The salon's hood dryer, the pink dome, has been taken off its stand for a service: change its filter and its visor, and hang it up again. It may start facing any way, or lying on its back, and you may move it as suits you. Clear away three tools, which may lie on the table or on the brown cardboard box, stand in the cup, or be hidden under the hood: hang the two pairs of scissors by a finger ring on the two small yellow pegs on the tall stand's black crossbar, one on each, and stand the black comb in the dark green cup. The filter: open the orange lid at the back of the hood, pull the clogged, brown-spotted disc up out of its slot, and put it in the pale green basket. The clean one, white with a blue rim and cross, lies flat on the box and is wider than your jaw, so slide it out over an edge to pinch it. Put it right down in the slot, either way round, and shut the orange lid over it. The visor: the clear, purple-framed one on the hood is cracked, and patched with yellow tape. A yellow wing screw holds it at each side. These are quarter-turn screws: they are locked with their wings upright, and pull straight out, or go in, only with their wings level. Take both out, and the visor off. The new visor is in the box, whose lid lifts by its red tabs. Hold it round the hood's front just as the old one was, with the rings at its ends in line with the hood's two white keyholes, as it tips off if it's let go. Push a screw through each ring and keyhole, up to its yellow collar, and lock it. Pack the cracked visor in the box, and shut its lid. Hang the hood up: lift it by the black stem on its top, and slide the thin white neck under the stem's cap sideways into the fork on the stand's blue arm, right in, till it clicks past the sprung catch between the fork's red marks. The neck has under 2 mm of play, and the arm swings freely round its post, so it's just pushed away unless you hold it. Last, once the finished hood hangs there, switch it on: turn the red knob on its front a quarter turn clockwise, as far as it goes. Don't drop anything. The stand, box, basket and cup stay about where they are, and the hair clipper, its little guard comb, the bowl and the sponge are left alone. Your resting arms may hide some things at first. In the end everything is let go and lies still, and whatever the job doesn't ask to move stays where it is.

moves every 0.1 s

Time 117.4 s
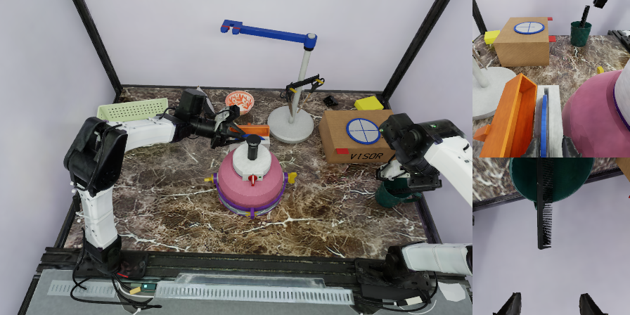C557 R629667344567573512510475596049 L505677386594534498499497400018

L506503505501499500500
L508503505
L510504504
L508505503
L505504503
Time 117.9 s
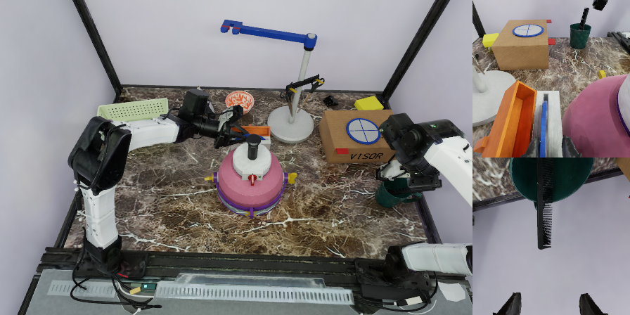C557 R629667344567573512510475596049 L507677386594533497498498400018

L502504504
L500504504500498502500
L499504504500498502500
L499504504500498502495
L499504504500498502495
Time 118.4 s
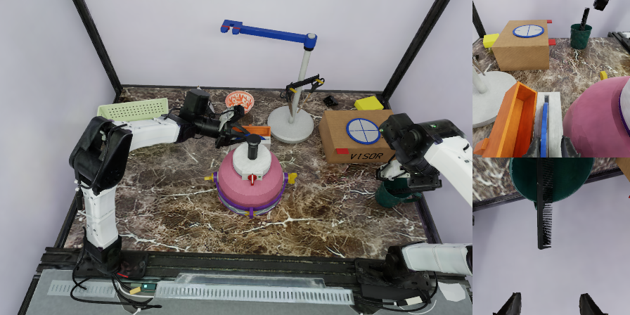C557 R629667344567573512510475596049 L508677386594533498498498400015

L499504503500498502495
L499503501500499501495
L499503501500499501495
L499503500499500501495
L499502498499500500495
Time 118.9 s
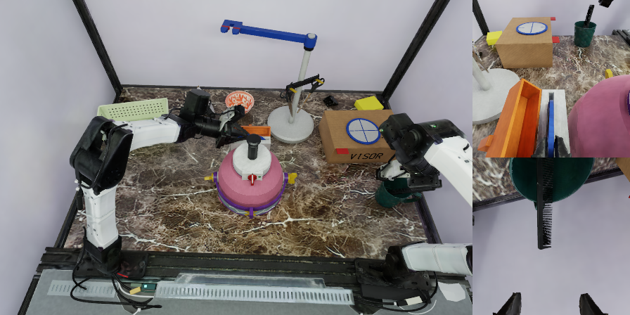C557 R629667344567573512510475596049 L508678387594534500500499400005

L499501498499500500495
L500500497
L500501497
L499500497
L499500497499501500508
L499500497
L500501497
L500501497
L499500497
L499501497
L499501497
L500500497
L500501497
L500501497
L499501498
L499501498
L499501498
L500501497
L500501497
L500501497
L499501498
L499501498
L499501498
L500501498
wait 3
L499489497
L498477496
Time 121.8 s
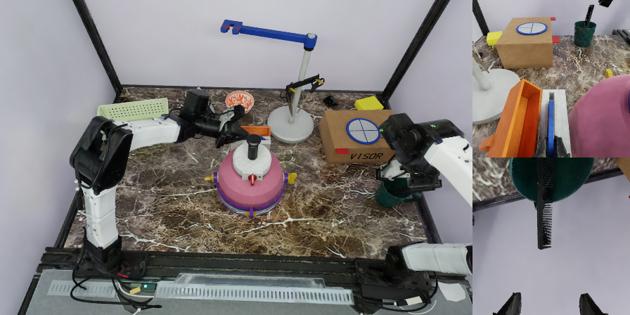C557 R629667344567573512510475596049 L508678387594535499500498400004

L498467496
L499458499
L502451504503500498500
L505444509506500496500
L506445511509499494508
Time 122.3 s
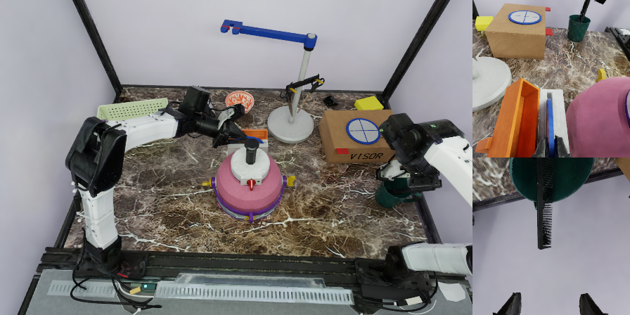C557 R629667344567573512510475596049 L506676384591541495500488401005

L507447512511499493500
L507450512513499491500
L507451512513499491500
L507451512513499491500
L507452512514499491500
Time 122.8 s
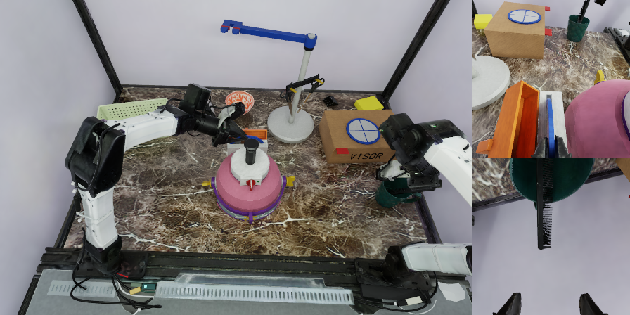C557 R629667344567573512510475596049 L506675384591542494500486401005

L507453512513499491500
L506459511513499492500
L505474509510500494500
L503496507505500498500
L501517507
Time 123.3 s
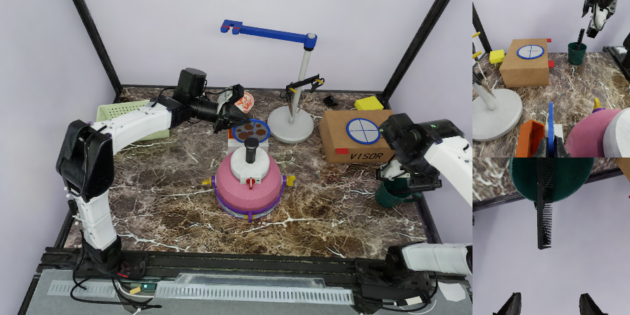C557 R629667344567573512510475596050 L508657385595531498498498400004

L501524508499498504500
L501524507499498504500
L501523506499498504500
L499519506499498504500
L498514504500498503500
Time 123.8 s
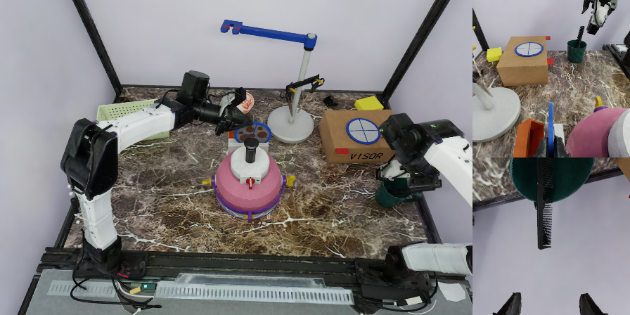C557 R629667344567573512510475596050 L509660385595532497497498400004

L497510503500498503500
L497510502499498503500
L497510502499498503500
L497509502499498503500
L497509502498498503500
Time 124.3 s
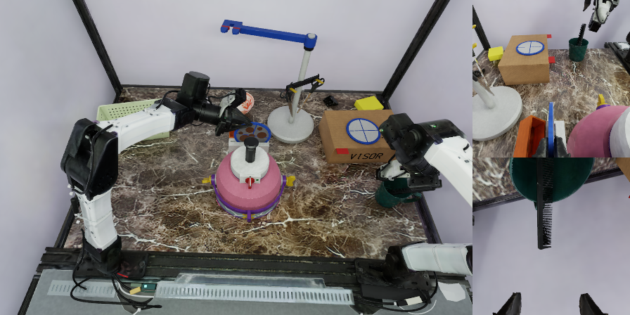C557 R629667344567573512510475596050 L509661386595532497498499400004

L498506501
L498505501
L498505500
L498505500
L499504500
hold
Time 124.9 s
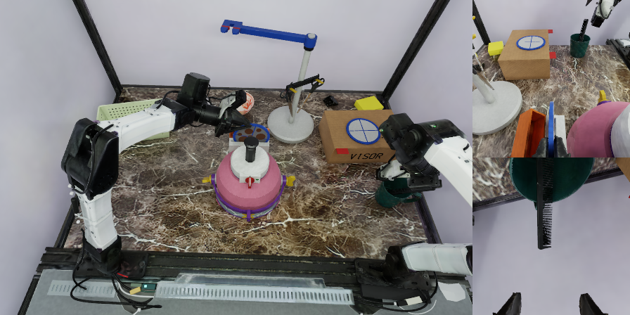C557 R629667344567573512510475596050 L509663386594535498499498400004

L500498499
L501497499
L501496499
L501496499
L501485499
L501473499
L500459499
L499446500501501497500
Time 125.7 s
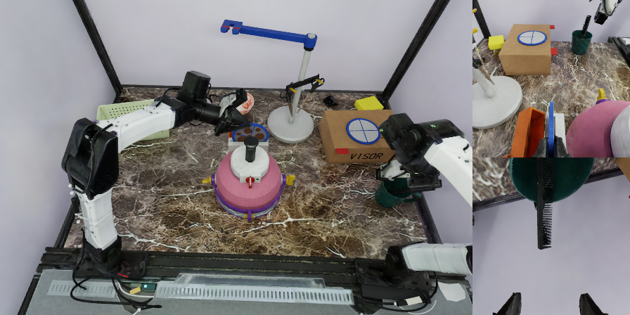C557 R629667344567573512510475596050 L508663387592538499501495400004

L484437502502501495500
L470431504502502493500
L456442506502500494500
L450447507505500494500
L451452505509500495500
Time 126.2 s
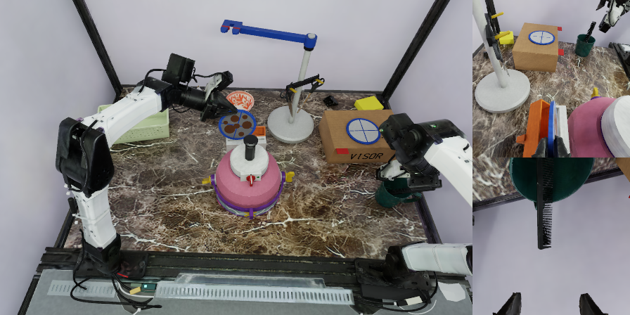C557 R629667344567573512510475596050 L496654393592540502507488401004

L454455503513500496500
L456459501513501497500
L455465502514500498500
L468467500513501497500
L468471501514500498500
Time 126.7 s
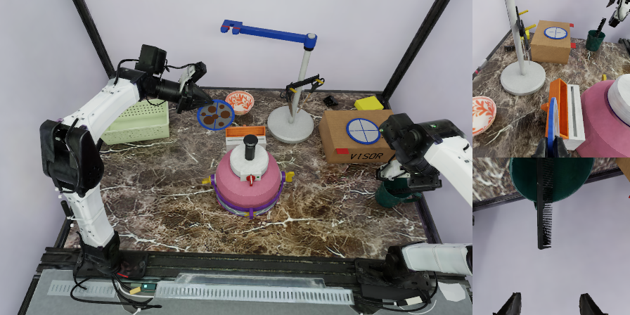C557 R629667344567573512510475596050 L480651398591541508512492401005

L467473503515500500500
L462474502514500500500
L472472498512501499500
L473471498513501499500
L473471498514501500500
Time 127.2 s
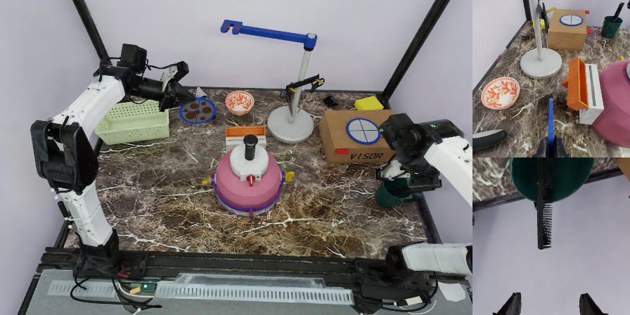C557 R629667344567573512510475596050 L466654404588546516518500402004

L467471501515501500500
L473469500513501499500
L473470501514501500500
L474475501514502501500
L468479503514501502500
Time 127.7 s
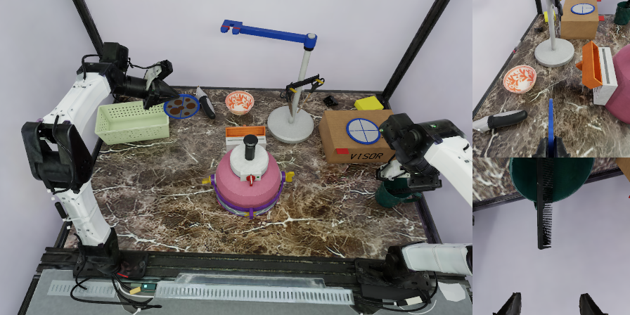C557 R629667344567573512510475596050 L452654407584548524523509403004

L474479502512501500500
L474483504512501501500
L475487504512502502500
L468489507512502503500
L476487506511502502500
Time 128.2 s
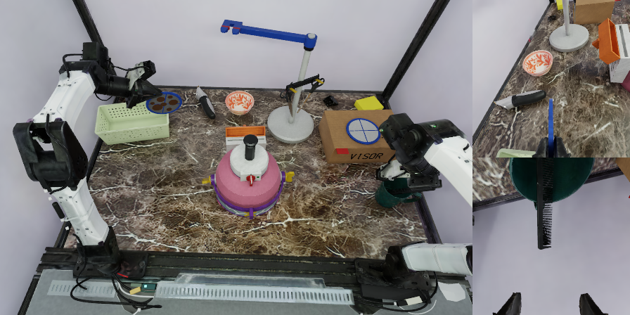C557 R629667344567573512510475596050 L438655411580551532526519405004

L475489506511502502500
L476491504511503503500
L469492507513503504500
L476489506511503502500
L476494506511504503500
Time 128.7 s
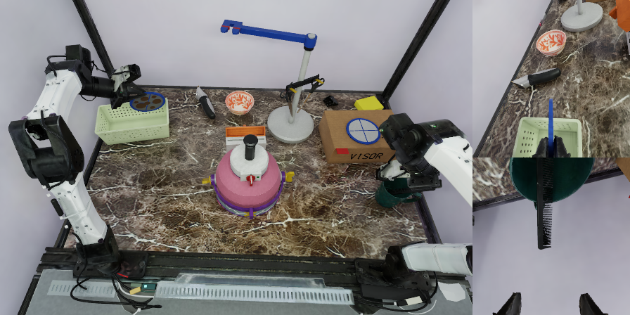C557 R629667344567573512510475596050 L426659415575554537527527407004

L479497505511506504500
L478499506512507504500
L480510504510507503500
L487517502509508502500
L498522500508508501500
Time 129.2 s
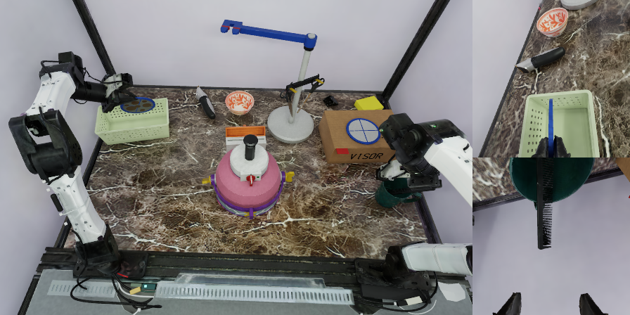C557 R629667344567573512510475596050 L415669418572558537520534408004

L505526499507507499500
L506516500507505498500
L505511503508503497500
L505506506509502497500
L505506505508502497500
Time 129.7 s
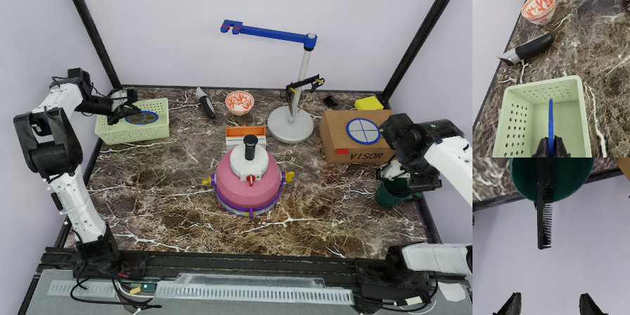C557 R629667344567573512510475596050 L415681416573559535517534407004

L505500505508502497500
L505497506507502497500
L505496505507502496500
L506497504506502496500
L506498503505502496500
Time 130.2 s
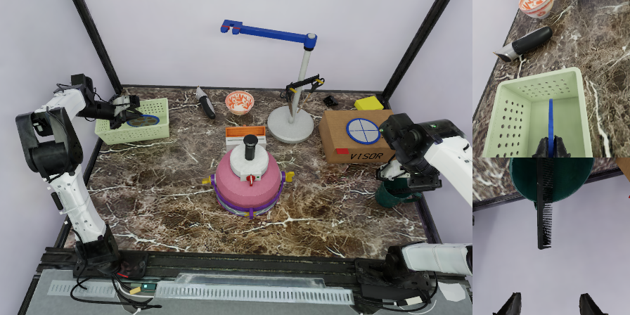C557 R629667344567573512510475596050 L415687416572559536517536408004

L506496503505503496500
L506495504505503496500
L506495503505503496500
L506493502505502495500
L506491502505502495500
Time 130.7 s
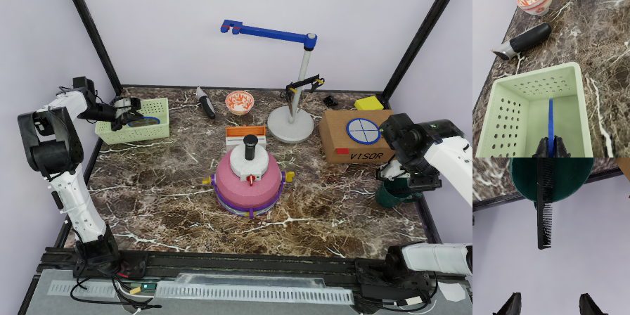C557 R629667344567573512510475596050 L415690417572559536516536408004

L507491501504502495500
L506491500503502496500
L506491500503502496500
L506491500503502496500
L506491500503502496500
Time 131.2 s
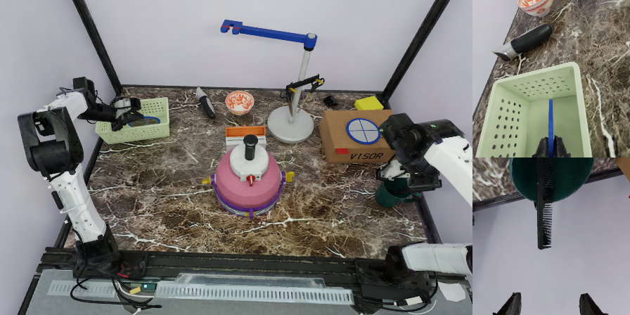C557 R629667344567573512510475596050 L415690417573558537516538409004

L506491500503502496500
L506491500502502496500
L505491500502501497500
L504492500502501498500
L503493500
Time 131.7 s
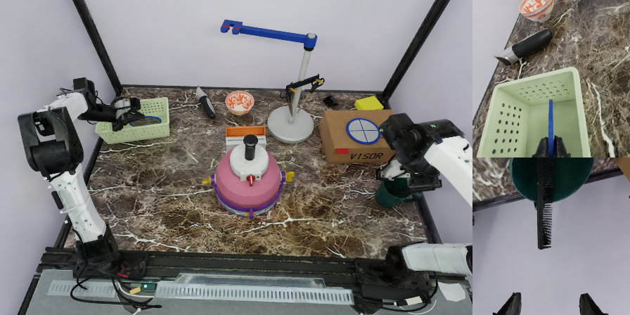C557 R629667344567573512510475596050 L416689417575555537516538409004

L502494501
L501495501
L500495501
L500496501
L500496501
L500496501
L499496500
L499496500
L499496500
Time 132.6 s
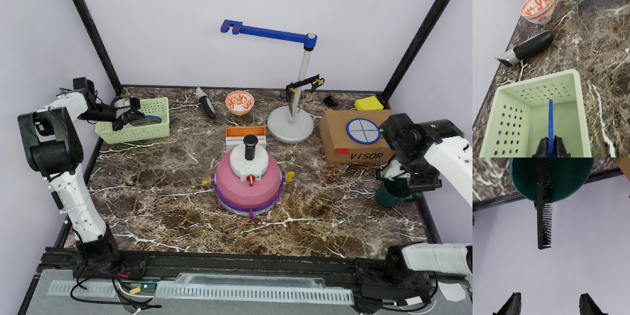C557 R629667344567573512510475596050 L416688417575555537516539409004

L500497500
hold
hold
hold
hold
R499500505502503502500 L499501500499500500526
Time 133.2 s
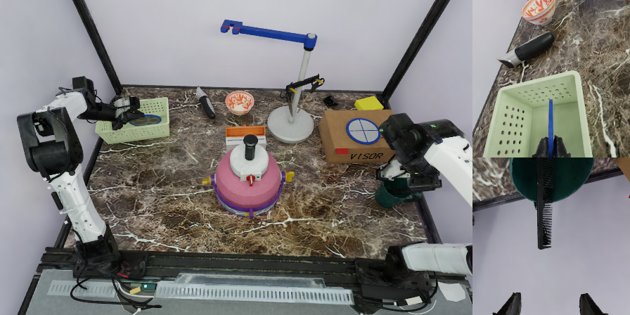C557 R629667344567573512510475596050 L416687417575554537516539410004

R498500510504507504500 L500501500499500500526
R496500518508512508500 L500501500499500500518
R494499525512516512500
R492498529515519514500
R491498531516521516500
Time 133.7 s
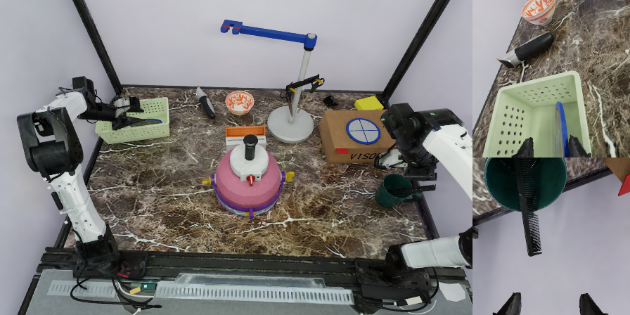C557 R629666349564577509522471593050 L417687417575554537516539409029

R490499532517522517500
R490500533517523518500
R489501533517523518500 L495493498
R489500534517523518500 L491485496
R489501534517523518500 L486473492
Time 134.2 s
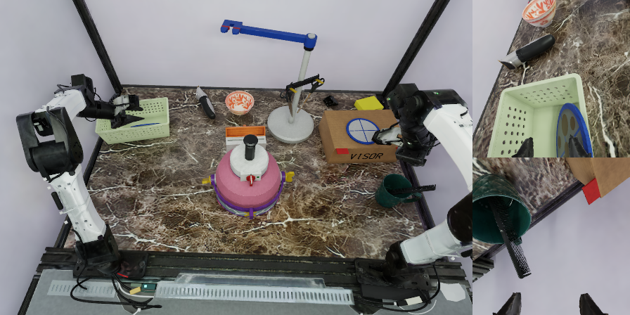C557 R627666361551586507552463577050 L416685417575555537516539409029

R489500534517523519500 L481466488
R489500535516523519500 L479464486
R489499537516523519500 L482464484
R488500538516523519500 L490474486
R488501537515523520500 L498486488
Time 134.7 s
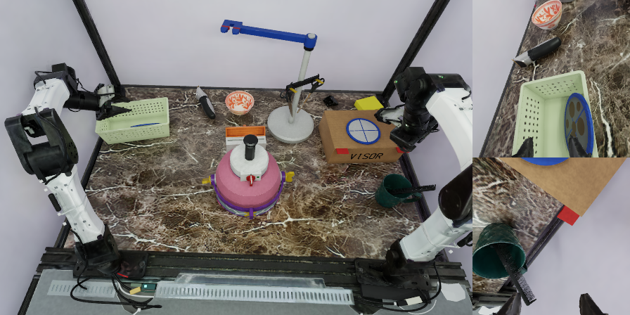C557 R625666372537592510576464555050 L409673415574556538516539410029

R489500537515523520500 L501494491
R489499538514523521500 L501497494
R489499538514523521500 L500497496
R488499539513523522500 L500496497
R488500538512523522500 L499496498
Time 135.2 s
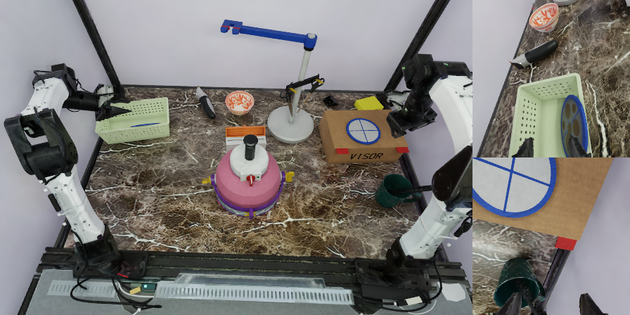C557 R624667384521597514593476529050 L410673414575555536516538409029

R488500538511523522500 L499497498
R488501536510523523500 L499498499
R488502535509523523500
R489503533507523523500
R489504532506523524500 L500502500
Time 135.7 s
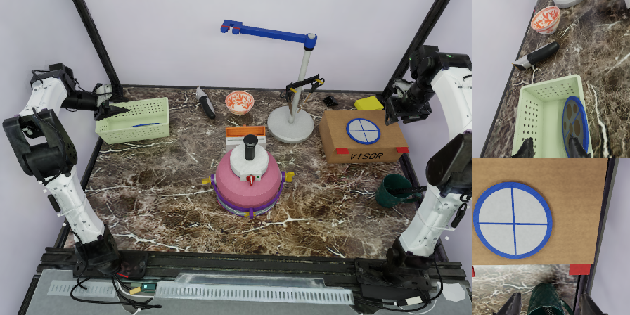C557 R622669395504598519600495502050 L409672414575554537516539410029

R489506528503522523500 L500503500
R490508523501522522500 L500503499
R490509517499519519500 L500503499
R491510511498516517500 L500503499
R492510507499511513500 L500502499
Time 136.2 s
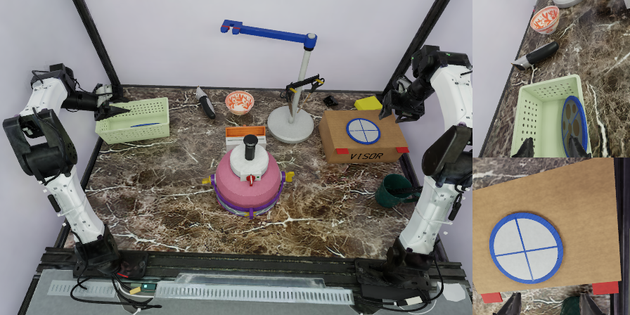C557 R621673401491598520597512481050 L409672414575554537516539409029

R493509506500507509500
R494509504501504507500
R495512504501503505500
R496511505502502505500
R497507507504502504500
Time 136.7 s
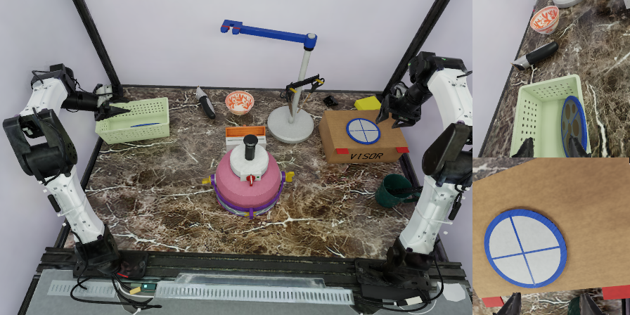C557 R620678400487598516596516476050 L409672414575555537516539409029

R497503508505502504500
R497500508505502503500
R498495507505502503500
R498493507505502503500
R497493506505502503500
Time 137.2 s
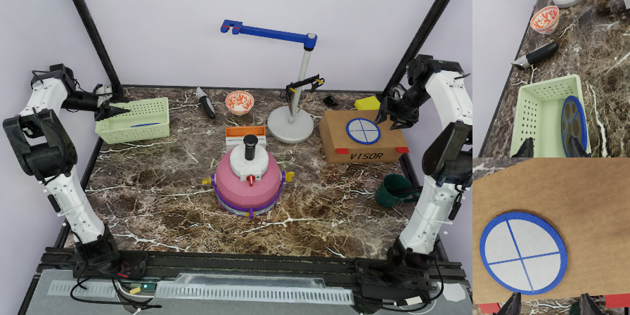C557 R620680401487598516596517476050 L409672414575555537516539409029

R497493505505502503500
R497493505505502503500
R498493504504501503500
R499491503504501502500
R499492502503500501500
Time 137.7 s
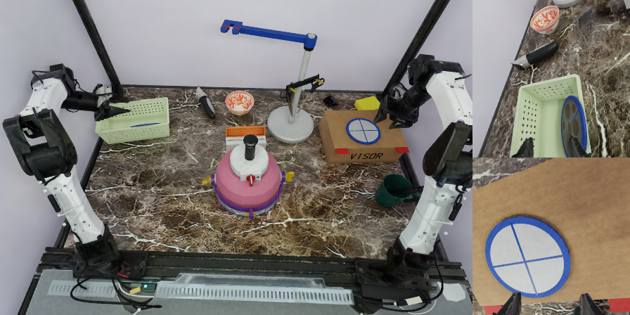C557 R620680402485597519595520475050 L409672414575555537516539409029

R499494501
R499498500
hold
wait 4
R500511500
R501521500
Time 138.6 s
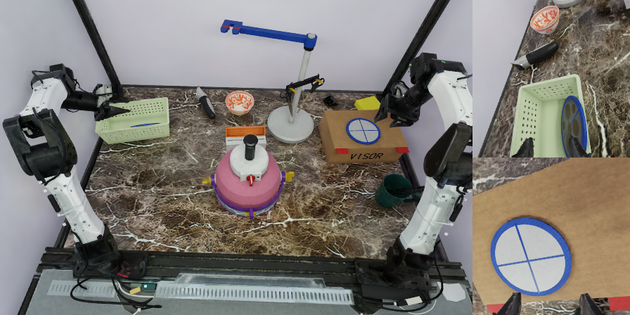C557 R620679402485597521595521476050 L409672414575555537516539409029

R501528499
R502526501
R502517504
R502511506503500499500
R502508505503500499500
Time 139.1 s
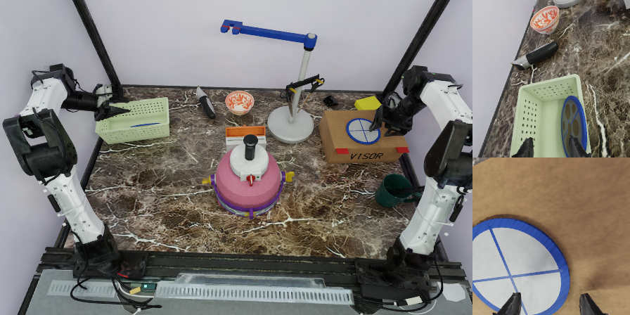C557 R619689401484597518595520475050 L409672414575555537516539409029

R502507503
R502506501
R502506500
R502505501
R502508500
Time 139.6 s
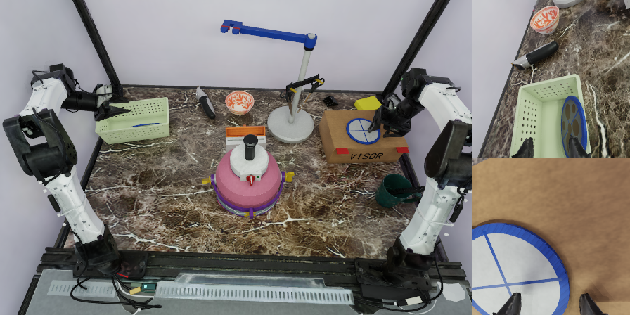C557 R620691402484597520595520475050 L409672414575555537516539409029

R502509500
R502509500
R502509500
R502509500
R502509500
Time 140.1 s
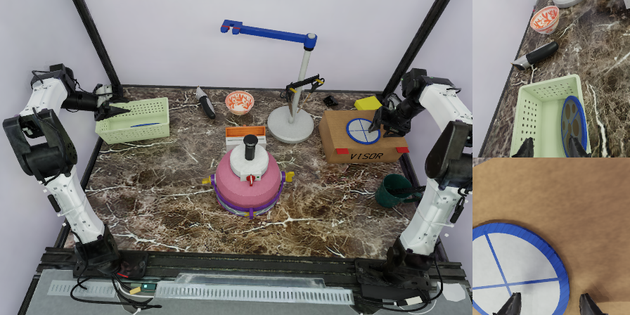C557 R620691402485597521595521475050 L409672414575555537516539409029

R502509500
R502508500
R502508500
R501508500
R500505500
R498501501
R491502503
R484502505
R478502507
R472502508
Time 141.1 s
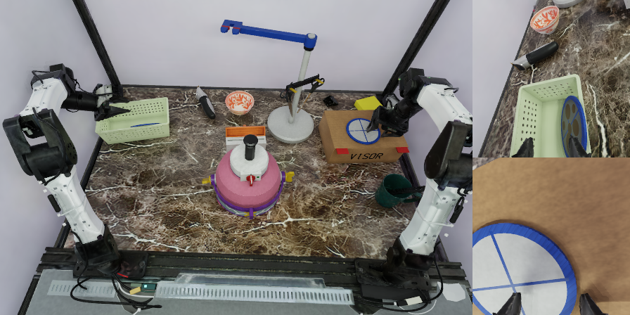C557 R617691402485597521595520475050 L409672414575555537516539409029

R470502509
R474502511
R476502512
R477502512
R476502511
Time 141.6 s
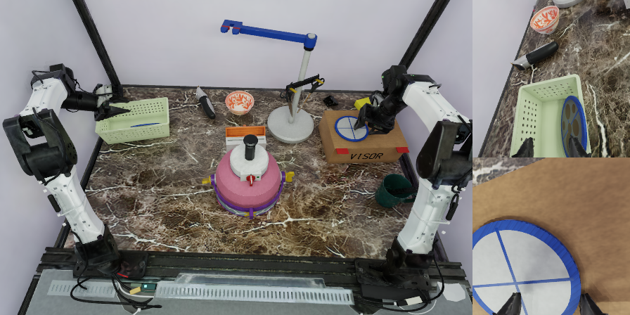C557 R607691405484596521595521476050 L409672414575555537516539409029

R475502511
R475502511
R476502510
R476503509
R476503508
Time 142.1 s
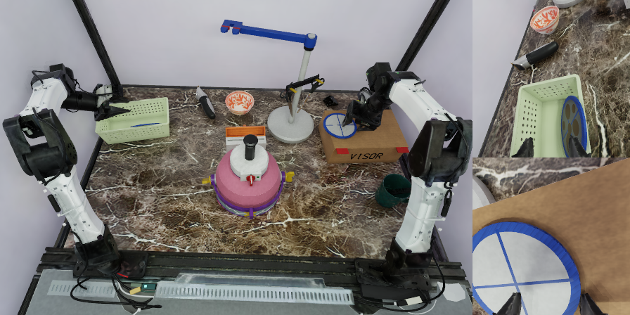C557 R598691408483596522595522477050 L409672414575555537516539409029

R483503505
R490503503498501498500
R501499499497501498500
R507495498497501498500
R507486498497501498500
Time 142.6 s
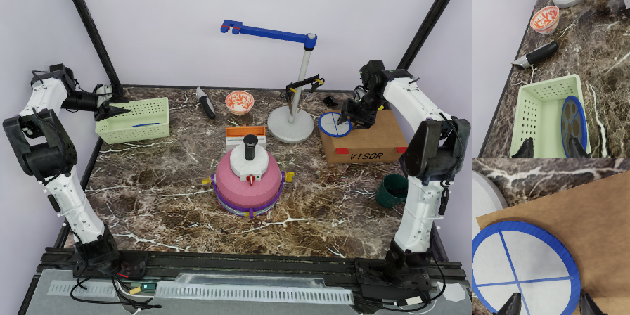C557 R594690410483596522595522477050 L409672414575555537516539409029

R505479498497501498500
R505473498497501498500
R505472496496501498500
R505484493494501498500
R505497491493501498500
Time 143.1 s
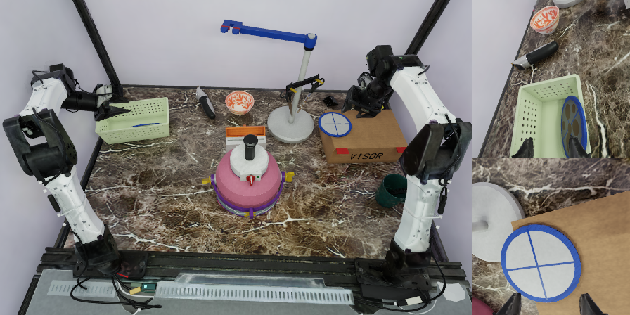C557 R594678412483595526595523477050 L409672414575555537516539409029

R505507490492500498500
R505510492493500498500
R504508495495500498500
R504506496496500498500
R503504498497500498500
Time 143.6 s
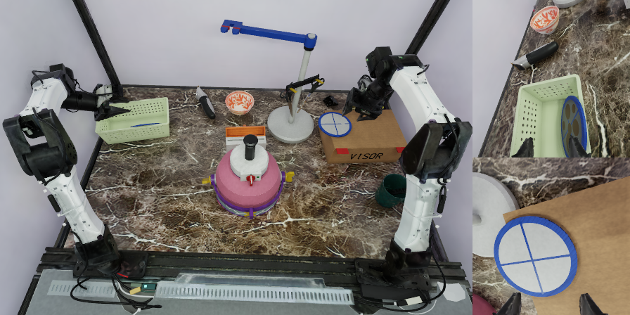C557 R595679410483596521595522476050 L409672414575555537516539409029

R502502499
hold
hold
hold
hold
